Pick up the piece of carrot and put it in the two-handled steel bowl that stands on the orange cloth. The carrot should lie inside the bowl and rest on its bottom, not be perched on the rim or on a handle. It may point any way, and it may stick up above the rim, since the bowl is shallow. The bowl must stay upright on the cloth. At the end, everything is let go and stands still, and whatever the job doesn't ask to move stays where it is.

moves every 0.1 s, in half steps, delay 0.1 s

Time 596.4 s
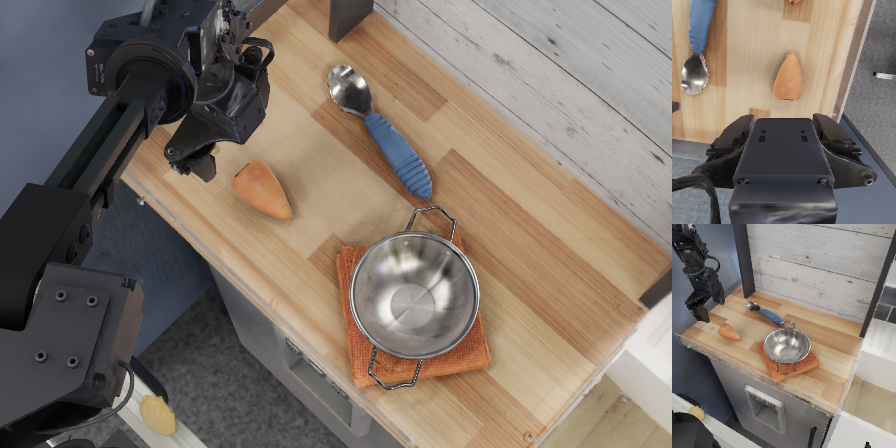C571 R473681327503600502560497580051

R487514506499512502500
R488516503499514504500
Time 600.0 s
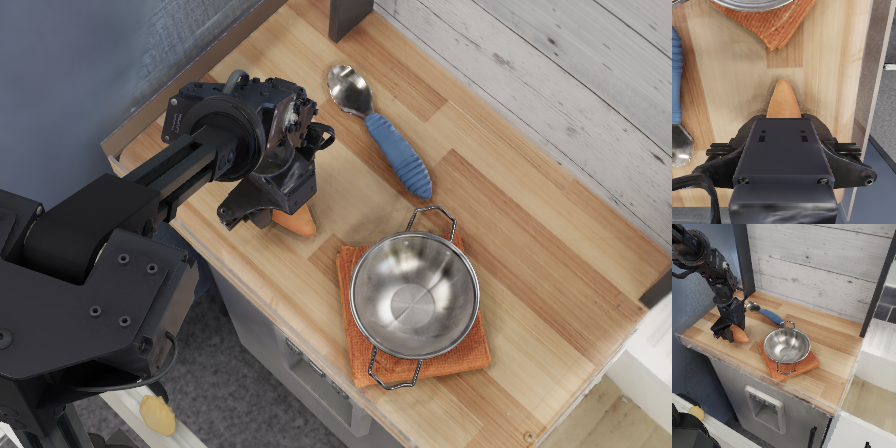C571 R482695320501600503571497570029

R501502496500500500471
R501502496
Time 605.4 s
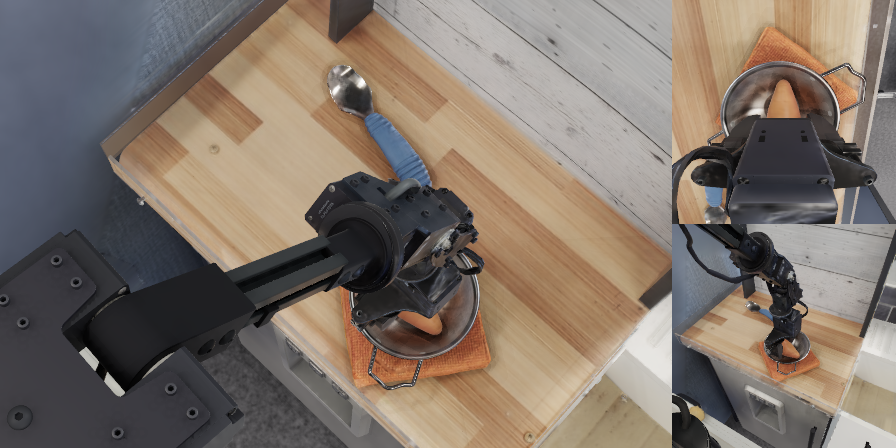C571 R506690300499600500572500569039

R506410505501500498511
R507416504503500497506
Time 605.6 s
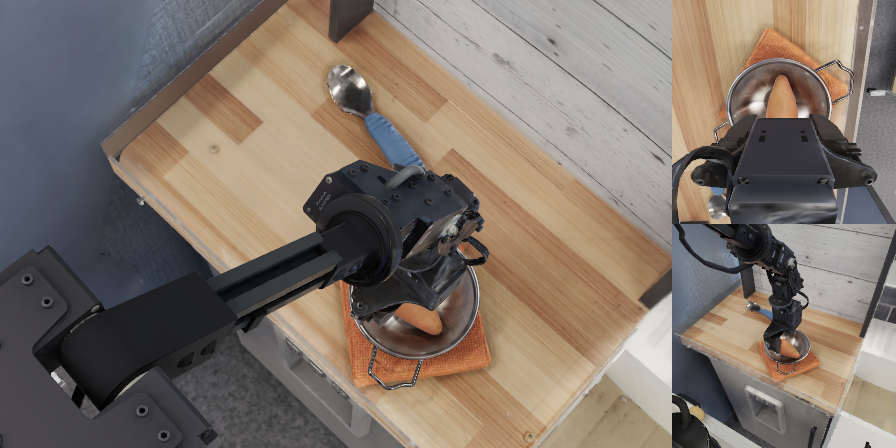C571 R506682300499600500572501569049

R505430503
R502460501
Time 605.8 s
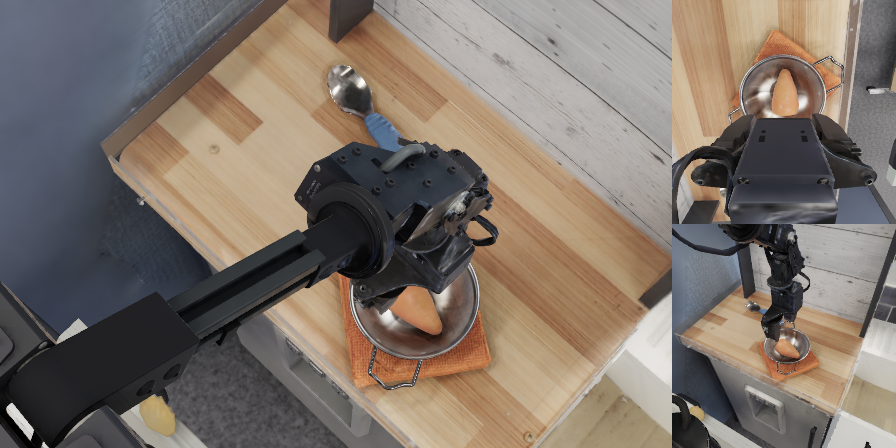C571 R507676301499600500572501569050

R501484504
R498494501
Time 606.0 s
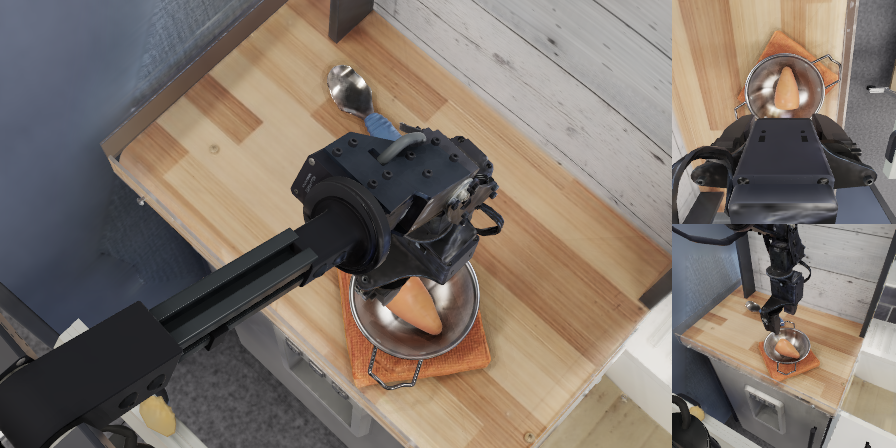C571 R507674301500600501572499569050

R500494500
R499496498
R500494500
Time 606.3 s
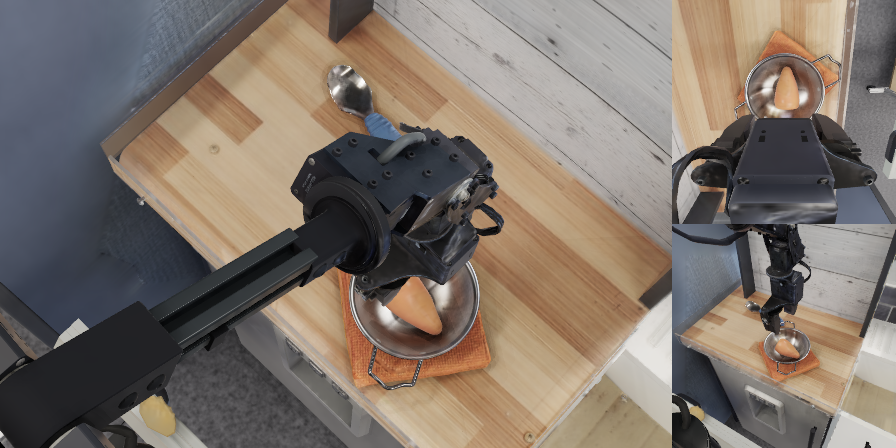C571 R507674301500600501572500569050

R500496500
hold
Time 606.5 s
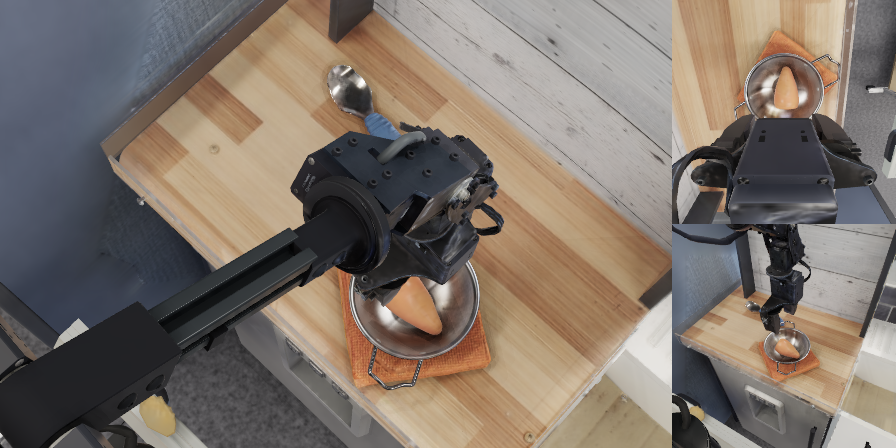C571 R507673301500600501572500569050

hold
hold
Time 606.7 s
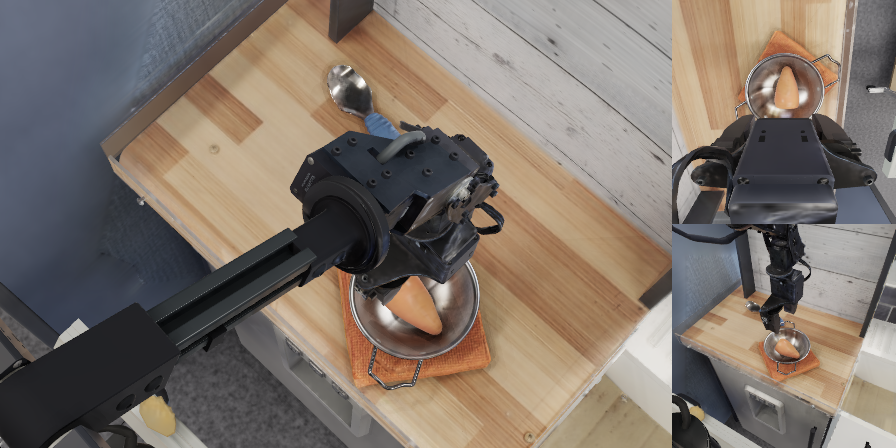C571 R507673301500600501572499569050

hold
hold
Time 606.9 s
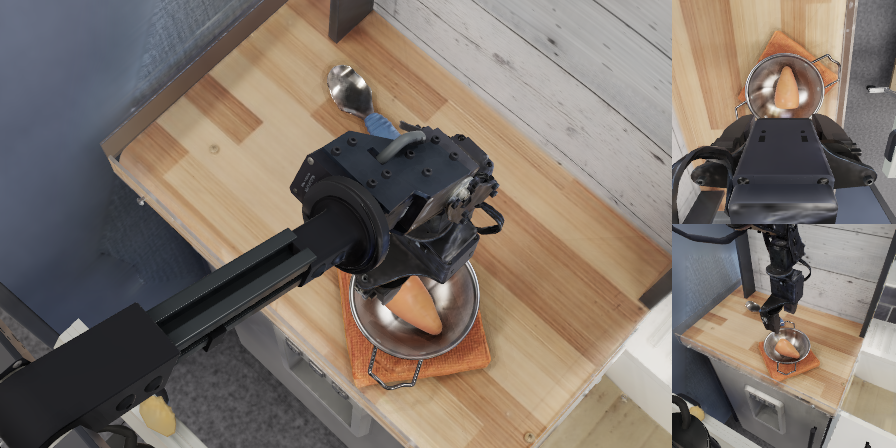C571 R507673301500600501572499569050

hold
hold
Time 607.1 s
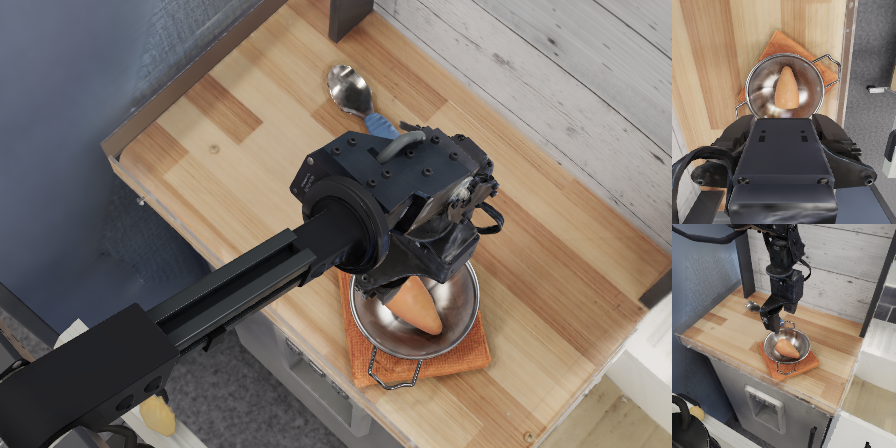C571 R507673301500600501572499569050

hold
hold
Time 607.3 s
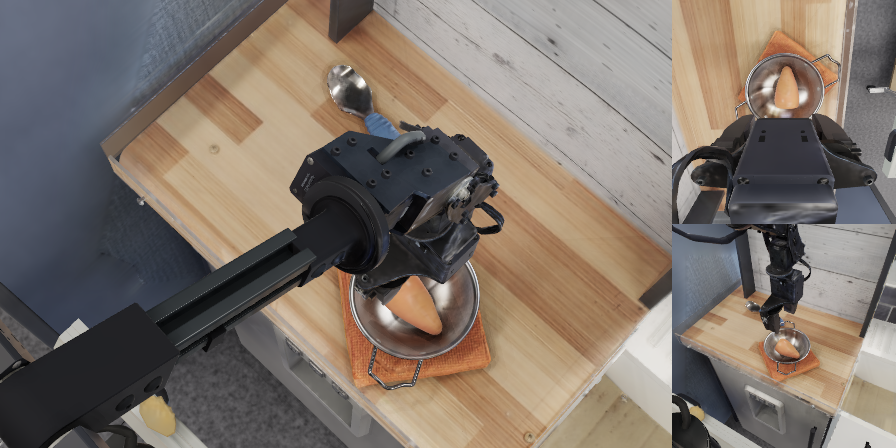C571 R507673301500600501572499569050

hold
hold
